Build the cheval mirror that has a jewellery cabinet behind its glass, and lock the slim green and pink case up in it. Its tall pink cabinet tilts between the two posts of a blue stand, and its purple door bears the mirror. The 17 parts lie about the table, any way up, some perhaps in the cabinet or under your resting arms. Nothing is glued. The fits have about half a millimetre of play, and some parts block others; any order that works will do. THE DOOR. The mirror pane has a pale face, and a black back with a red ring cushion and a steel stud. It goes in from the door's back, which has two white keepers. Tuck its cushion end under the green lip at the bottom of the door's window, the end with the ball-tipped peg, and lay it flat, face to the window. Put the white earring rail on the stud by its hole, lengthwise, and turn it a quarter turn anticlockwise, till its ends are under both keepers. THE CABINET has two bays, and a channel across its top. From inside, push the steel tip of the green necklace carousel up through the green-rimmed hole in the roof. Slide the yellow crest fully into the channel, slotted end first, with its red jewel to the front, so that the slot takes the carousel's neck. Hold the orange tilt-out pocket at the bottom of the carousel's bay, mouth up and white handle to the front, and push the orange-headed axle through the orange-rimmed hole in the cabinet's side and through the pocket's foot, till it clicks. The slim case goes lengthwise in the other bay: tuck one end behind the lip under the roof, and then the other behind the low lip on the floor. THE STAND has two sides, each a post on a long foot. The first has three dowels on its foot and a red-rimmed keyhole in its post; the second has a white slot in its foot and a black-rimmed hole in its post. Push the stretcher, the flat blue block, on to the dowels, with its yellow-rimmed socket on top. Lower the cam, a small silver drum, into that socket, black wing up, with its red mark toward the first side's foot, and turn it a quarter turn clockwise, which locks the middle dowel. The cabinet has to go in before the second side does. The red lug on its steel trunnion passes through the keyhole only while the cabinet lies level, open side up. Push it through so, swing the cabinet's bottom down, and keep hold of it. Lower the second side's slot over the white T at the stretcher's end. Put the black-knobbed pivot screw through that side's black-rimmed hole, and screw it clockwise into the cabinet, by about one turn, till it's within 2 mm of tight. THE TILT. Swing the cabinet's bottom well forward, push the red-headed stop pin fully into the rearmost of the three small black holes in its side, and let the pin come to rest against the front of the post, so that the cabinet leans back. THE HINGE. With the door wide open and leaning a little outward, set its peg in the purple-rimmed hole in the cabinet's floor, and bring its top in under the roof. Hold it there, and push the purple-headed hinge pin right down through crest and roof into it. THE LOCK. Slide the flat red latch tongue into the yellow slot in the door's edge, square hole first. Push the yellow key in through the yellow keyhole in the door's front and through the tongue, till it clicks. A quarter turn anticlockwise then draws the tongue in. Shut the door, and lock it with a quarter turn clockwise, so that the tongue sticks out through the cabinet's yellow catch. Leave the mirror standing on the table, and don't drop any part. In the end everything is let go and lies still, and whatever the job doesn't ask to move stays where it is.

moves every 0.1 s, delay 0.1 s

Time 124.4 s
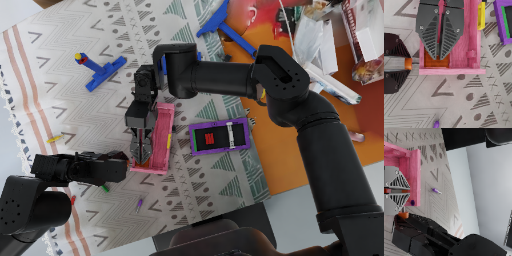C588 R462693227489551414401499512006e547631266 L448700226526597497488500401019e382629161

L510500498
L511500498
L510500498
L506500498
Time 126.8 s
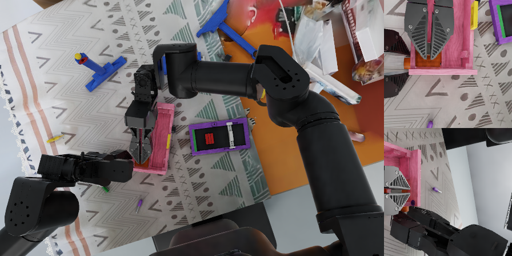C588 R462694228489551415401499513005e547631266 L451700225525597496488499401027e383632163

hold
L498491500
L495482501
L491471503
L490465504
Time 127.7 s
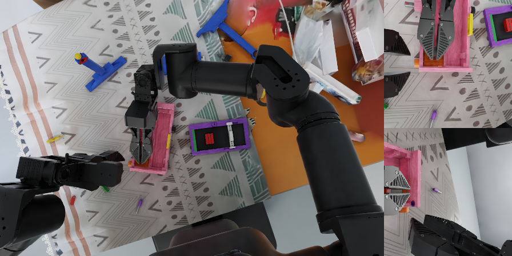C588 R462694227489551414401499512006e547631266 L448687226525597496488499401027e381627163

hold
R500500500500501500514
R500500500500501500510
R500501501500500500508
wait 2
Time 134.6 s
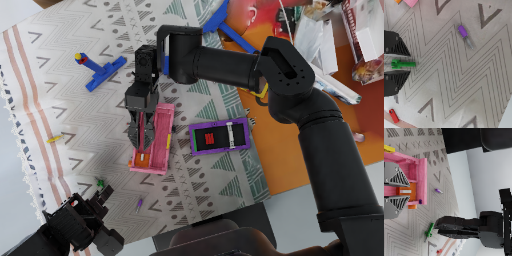C588 R463687238489551414401499513015e547628267 L432700204492599512421501439022e377603150

L498516500
L499509500
L500503499
L500501500500500500479
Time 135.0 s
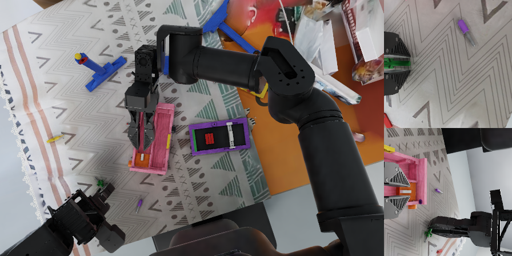C588 R463687238489551414401499513015e547628267 L431704204492599511421500439021e376605152

L500501500500500500479
L500501500500500500486
L500500500500500500492
L500500500500500500492
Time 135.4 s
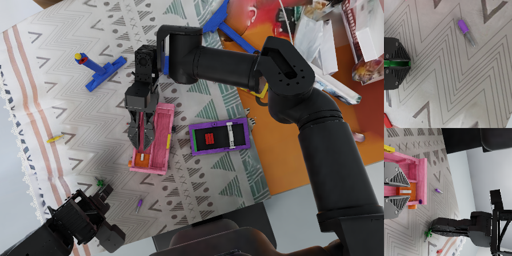C588 R463687238489551414401499513015e547628267 L431704204492599511421500439009e376604151

L500501500500500500492
L500492500
L500483500
L499477502
L499477502
L499486502
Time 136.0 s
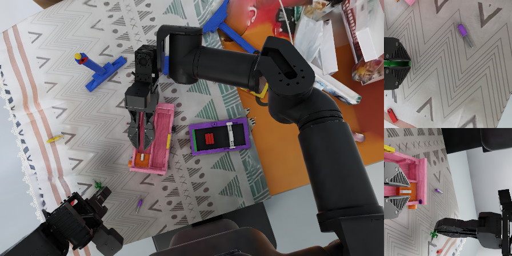C588 R463687238489551414401499513015e547628267 L432697204492599510421500439009e377602150

L499495503
hold
hold
R505485505500509500500
R509470510500517500500
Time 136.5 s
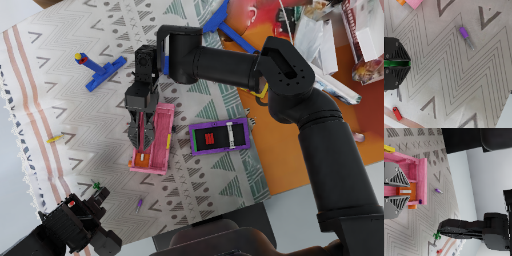C588 R463685238484550415402500518015e553626269 L432695204492599511421500439009e377601149

R516469515501518500500
R515473512500518500500
R515479512500518500507
R515483512500518500507
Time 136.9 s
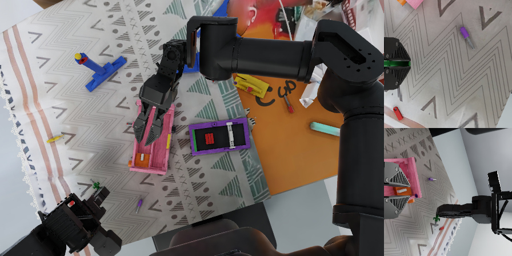C588 R468675244461551423411500545016e575618271 L431695204492599511421500439009e377601149

R514487511500519500512e549493488
R514489511500519500509e547495485
R514492511500519501508
R513494511500519501500
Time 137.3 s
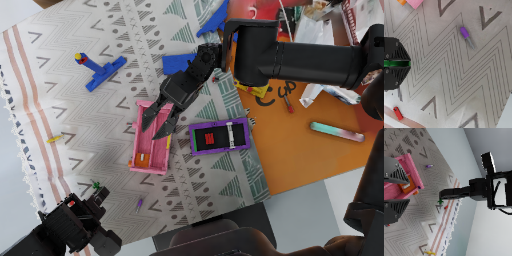C588 R473670250441550437427499568028e593614267 L431695204492599511421500439009e377601149

R514497510500519500500
R514498510499518499500
R514501510499518500500
R514503511500519500500
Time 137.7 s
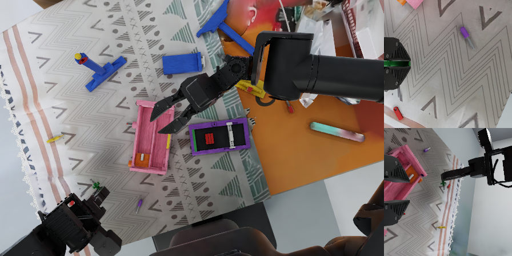C588 R478669256425550456449499586030e607611259 L431695204492599511421500439009e377601149

R515506509499519499500
R514508508499519500500
R514512508499518500500
R515514508498518500500
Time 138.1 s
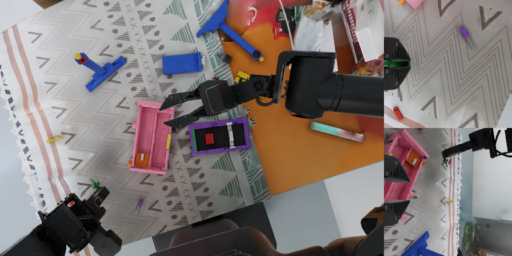C588 R483672261416550479475498597030e617608251 L431695204492599511421500439009e377601149

R514517509499518500500
R513520506499517499500
R509515501498511499500
R506513500498507500500
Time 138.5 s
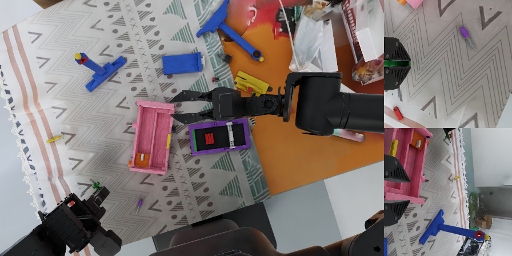C588 R488678265414551499498499600030e621608246 L431695204492599511421500439009e377601149

R504512503500506500500
R505514502500505500500
R504510501499505500500e502507495
R503510500499504500500e501507495
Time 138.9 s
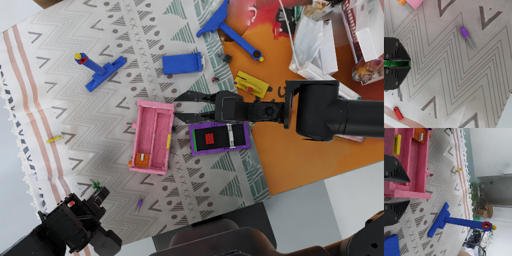C588 R490682267414550506507499600030e621610245 L431695204492599511421500439009e377601149

R502507500500503500500
R502507501500503500500
R502507501500503500500
R502507500499503500500
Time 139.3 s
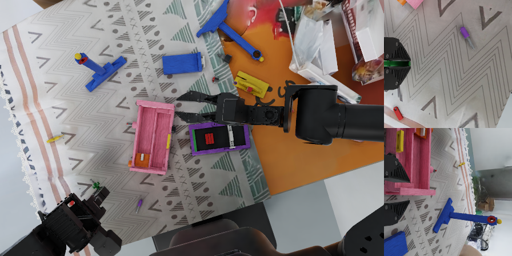C588 R491684268414550510511499599030e622611244 L431695204492599511421500439009e377601149

R500505499
R499502499
hold
hold
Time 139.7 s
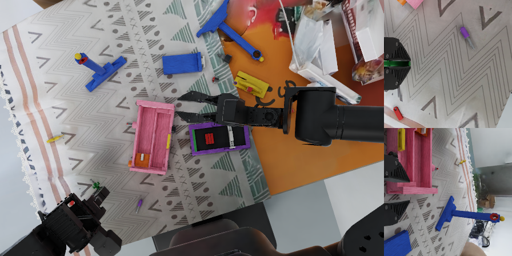C588 R491685268414550511513500599030e621612244 L431695204492599511421500439009e377601149

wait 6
R492505500
R486509501
R485509500
R492506500
R494505500
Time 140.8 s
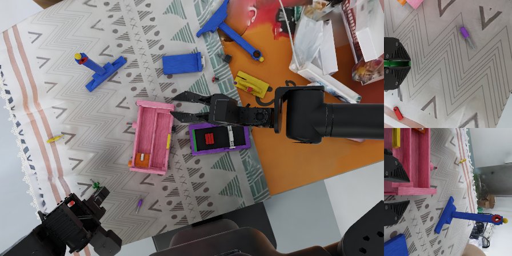C588 R486688268414550511513500599030e618616247 L431695204492599511421500439009e377601149

R494505501
R493505501
R495504501
R495504501
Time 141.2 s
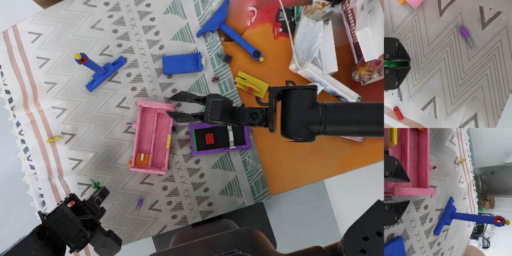C588 R483690268414550511513500599030e616618248 L431695204492599511421500439009e377601149

R495504501
R495503501
R496503501
R497502501
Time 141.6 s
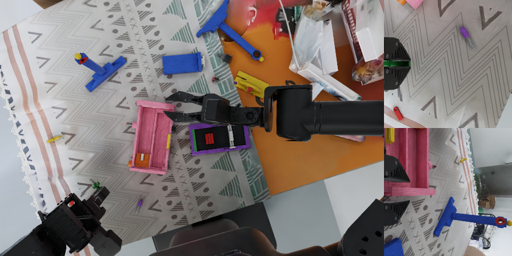C588 R481691268414550511513500599030e614619249 L431695204492599511421500439009e377601149

hold
R500500501501500500469
R501500501501500500469
R501500501500500500479
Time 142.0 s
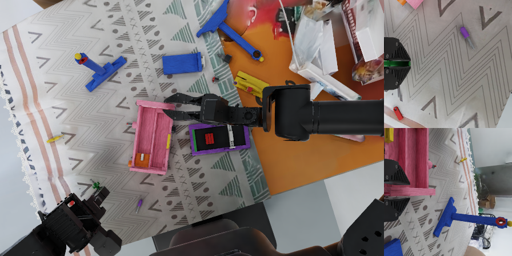C588 R481691268414550511513500599015e614620249 L431695204492599511421500439009e377601149

R500500500500500499485
R500500500500500499485
R501500500500500500485
hold
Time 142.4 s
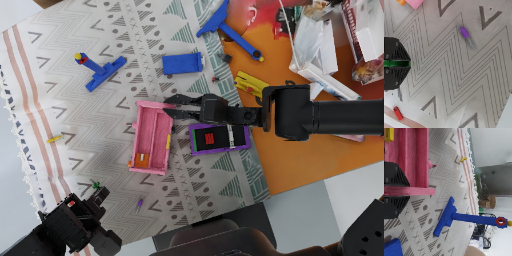C588 R481691268414550511513500599015e614620250 L431695204492599511421500439009e377601149

hold
hold
hold
L507481511499504499492
L513463522497509497492
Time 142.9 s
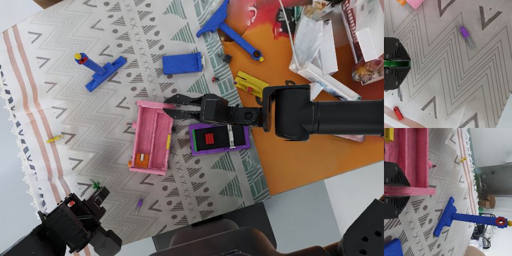C588 R481691268414550511513500599015e614620249 L433693204493599508420499440009e376602152

L518460539499514496492
L519467547500515496492
L520479543500514497492
L518488538500513498492
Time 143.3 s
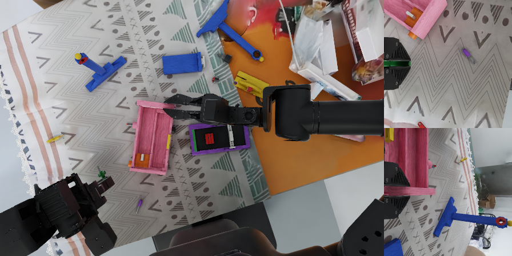C588 R481691268414550511513500599015e614620249 L441680219500600505409502458009e376610168

L518493531499512498492
L518497531499511499492
L519501531499512499492
L518504527499512499492
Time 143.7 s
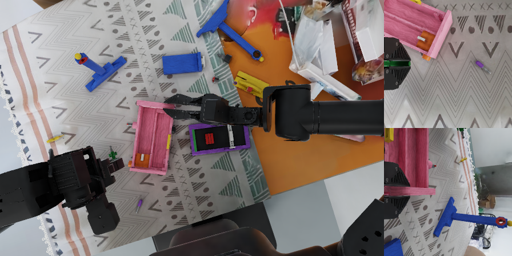C588 R481691268414550511513500599015e614620249 L449678232503600503403504476009e381618186

L518507526499512500492
L520510526499512501492e518499542
L519511525499511501492e518493540
L517513524499512502492
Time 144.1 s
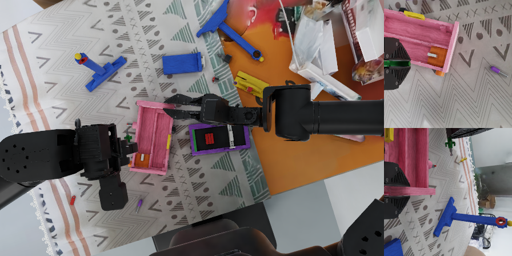C588 R481691268414550511513500599015e614620249 L457681242503600502400504493009e388621203

L519516524499513502492
L519516522500512502492
L513519516500507501492e517492524
L508521510499504501492e510490516
